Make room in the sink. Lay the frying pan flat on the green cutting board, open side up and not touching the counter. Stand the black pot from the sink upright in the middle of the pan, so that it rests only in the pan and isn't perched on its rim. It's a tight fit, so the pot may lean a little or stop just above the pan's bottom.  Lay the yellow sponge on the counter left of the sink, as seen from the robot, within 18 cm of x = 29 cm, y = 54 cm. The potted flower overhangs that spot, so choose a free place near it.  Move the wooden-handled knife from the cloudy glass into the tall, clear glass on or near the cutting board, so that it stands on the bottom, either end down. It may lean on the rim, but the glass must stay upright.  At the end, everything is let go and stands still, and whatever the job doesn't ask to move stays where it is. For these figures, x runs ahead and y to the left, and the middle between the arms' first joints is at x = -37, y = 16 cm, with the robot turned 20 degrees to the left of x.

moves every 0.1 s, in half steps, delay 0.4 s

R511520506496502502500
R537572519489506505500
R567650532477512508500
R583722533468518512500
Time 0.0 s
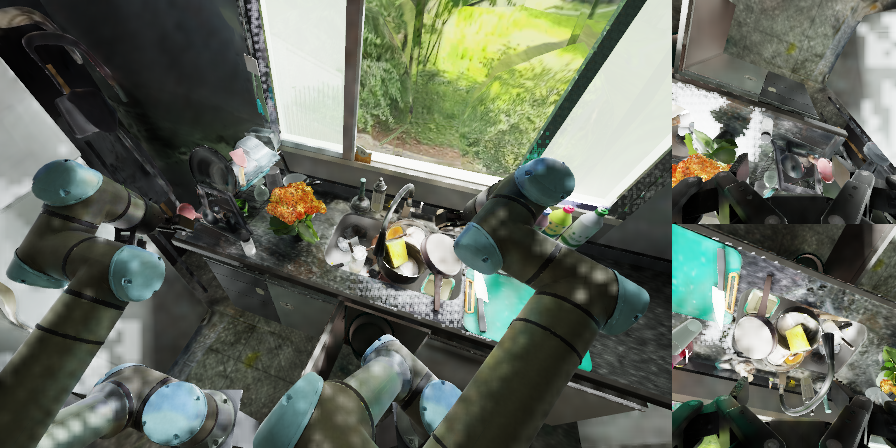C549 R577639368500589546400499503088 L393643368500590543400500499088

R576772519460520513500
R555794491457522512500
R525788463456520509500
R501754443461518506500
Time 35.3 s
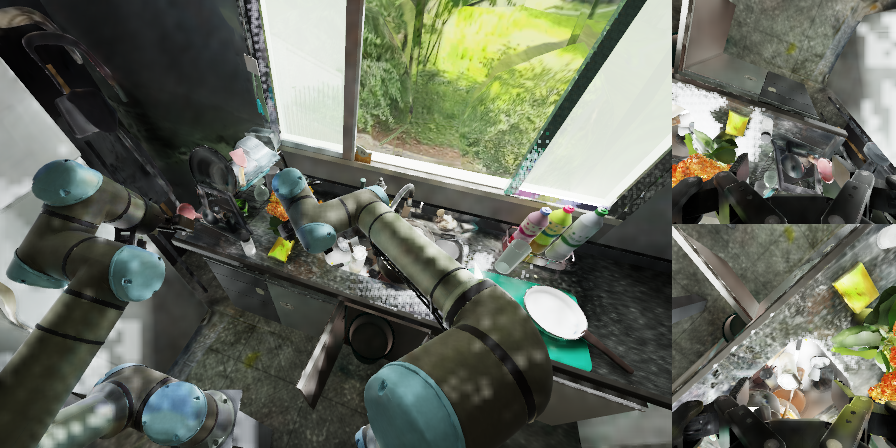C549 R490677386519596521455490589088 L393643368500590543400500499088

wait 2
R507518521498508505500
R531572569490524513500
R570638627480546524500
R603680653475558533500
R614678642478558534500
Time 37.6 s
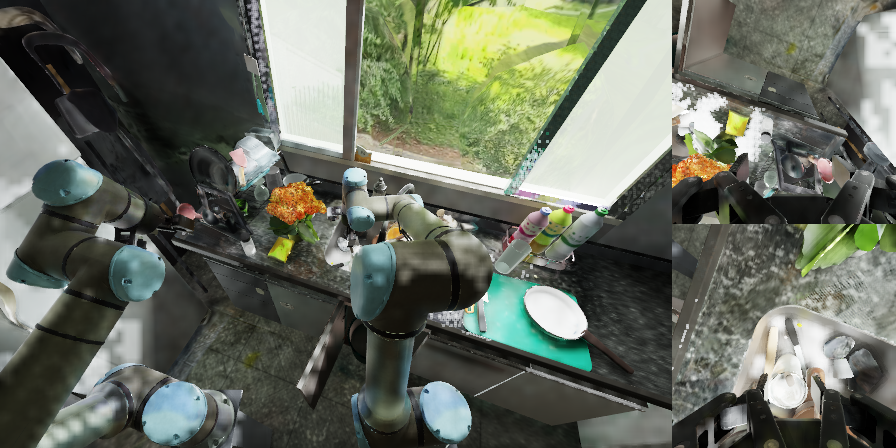C549 R513719417499600500499500600049 L393643368500590543400500499088

R500518500
R500512500500498500460
R500506500500498500460
R499502498500498500460
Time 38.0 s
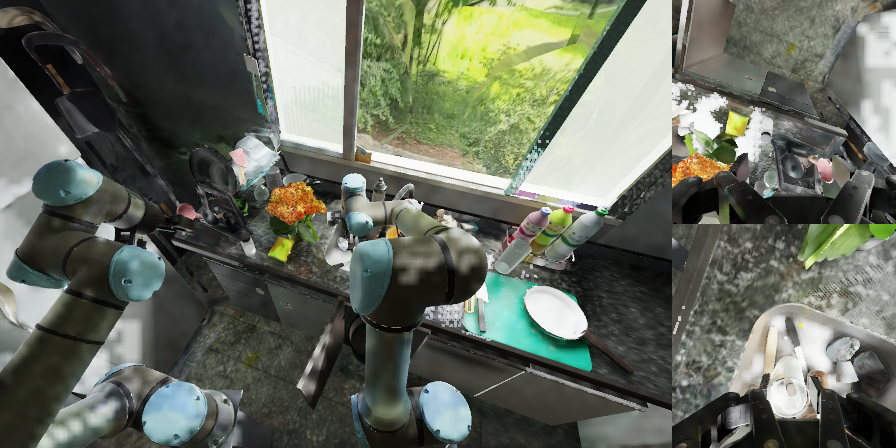C549 R513724417499600500499500600045 L393643368500590543400500499088

R499502498500500500476
R499502498500500500490
R500502500500500500490
R500502500500500500490
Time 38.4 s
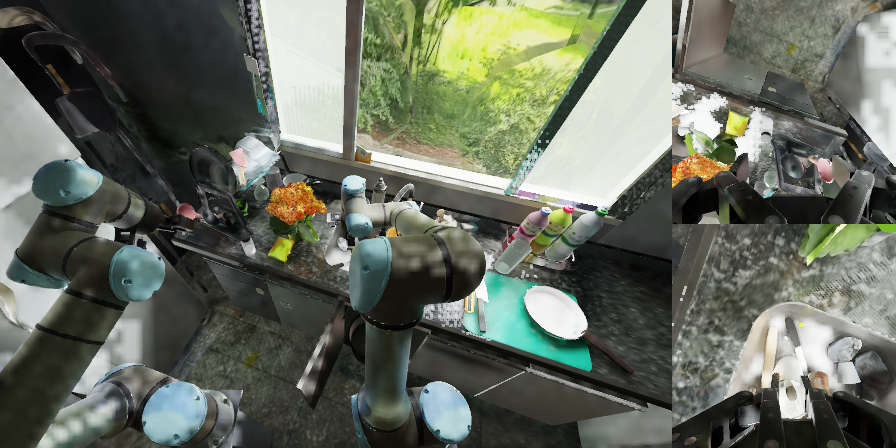C549 R513726417499600500498500600011 L393643368500590543400500499088

R500502500
R500502500
R501502497
hold
R505478498500500504490
R511454500500500509490
R518420501500500515490
R521404504499500518490
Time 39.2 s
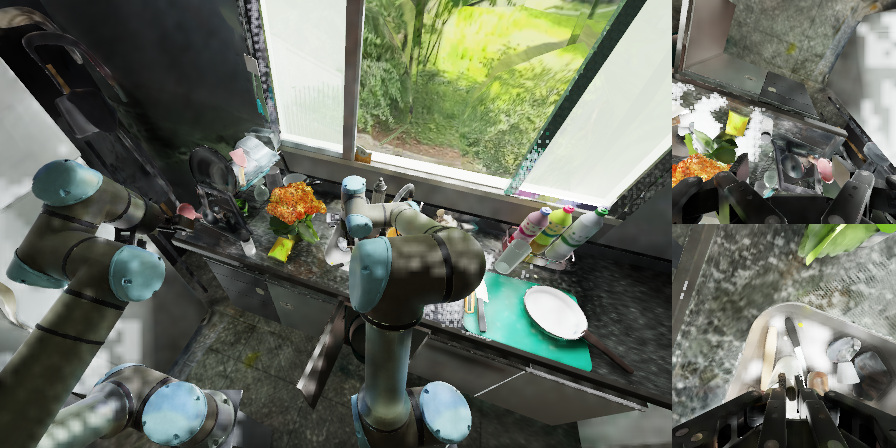C549 R513726417499600501498499600011 L393643368500590543400500499088

R523392503500500520490
R524392505500500520490
R523392503500500520490
R523392503500500520490
